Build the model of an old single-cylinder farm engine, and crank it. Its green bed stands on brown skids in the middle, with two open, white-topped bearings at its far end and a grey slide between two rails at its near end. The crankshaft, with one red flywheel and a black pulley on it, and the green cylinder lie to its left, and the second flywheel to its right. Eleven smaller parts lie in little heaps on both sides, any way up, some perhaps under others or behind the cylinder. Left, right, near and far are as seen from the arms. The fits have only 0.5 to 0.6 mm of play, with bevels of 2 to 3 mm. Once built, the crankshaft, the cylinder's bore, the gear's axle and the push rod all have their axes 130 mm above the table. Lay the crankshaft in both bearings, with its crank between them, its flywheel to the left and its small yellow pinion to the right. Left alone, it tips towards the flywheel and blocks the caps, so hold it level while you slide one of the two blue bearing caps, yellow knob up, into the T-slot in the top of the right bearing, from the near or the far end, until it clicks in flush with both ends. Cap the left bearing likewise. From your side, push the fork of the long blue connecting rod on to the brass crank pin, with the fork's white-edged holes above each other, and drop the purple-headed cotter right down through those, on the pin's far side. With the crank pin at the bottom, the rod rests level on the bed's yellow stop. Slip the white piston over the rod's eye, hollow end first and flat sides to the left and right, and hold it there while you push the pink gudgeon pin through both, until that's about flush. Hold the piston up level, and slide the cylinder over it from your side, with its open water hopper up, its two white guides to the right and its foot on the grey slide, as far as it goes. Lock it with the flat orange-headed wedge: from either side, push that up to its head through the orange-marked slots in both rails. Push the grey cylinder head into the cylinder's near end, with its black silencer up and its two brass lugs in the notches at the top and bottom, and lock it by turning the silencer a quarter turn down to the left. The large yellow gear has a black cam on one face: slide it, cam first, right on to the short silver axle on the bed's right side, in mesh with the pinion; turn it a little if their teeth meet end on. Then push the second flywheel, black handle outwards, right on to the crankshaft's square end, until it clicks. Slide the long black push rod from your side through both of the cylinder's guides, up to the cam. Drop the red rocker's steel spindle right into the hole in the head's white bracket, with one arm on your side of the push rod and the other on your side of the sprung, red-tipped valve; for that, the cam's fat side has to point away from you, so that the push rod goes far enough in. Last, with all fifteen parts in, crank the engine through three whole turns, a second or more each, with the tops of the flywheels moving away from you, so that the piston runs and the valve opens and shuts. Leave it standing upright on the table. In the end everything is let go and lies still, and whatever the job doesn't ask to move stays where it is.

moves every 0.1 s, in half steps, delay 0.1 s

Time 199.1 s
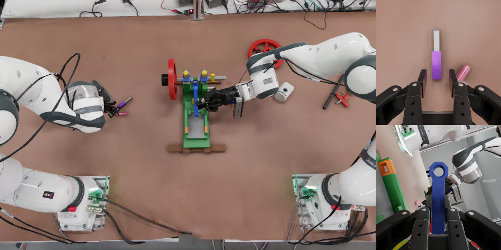C571 R502724350405494468495405531018e622630330 L406753362534588534567503426035e386598291

R500496494
R500496494
R500496494
R500496494
R500496494
R500496494
R500496494
R498500502
R498502508
R498504516
R495506522
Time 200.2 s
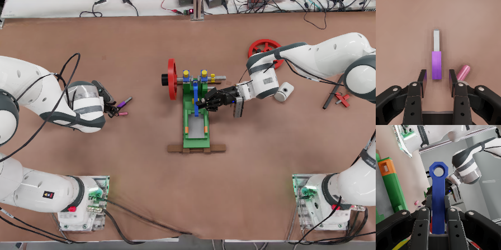C571 R503724349406494468496405530018e622631331 L406753362534588534567503426035e386598291

R495508526
R495508528
R497510528
R497510528
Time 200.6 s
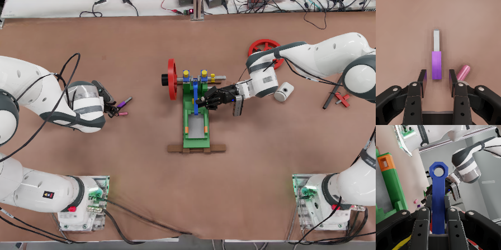C571 R502725352406494468496405530018e622633332 L406753362534588534567503426035e386598291

R497510526
R499510526
R499510524
R499510524
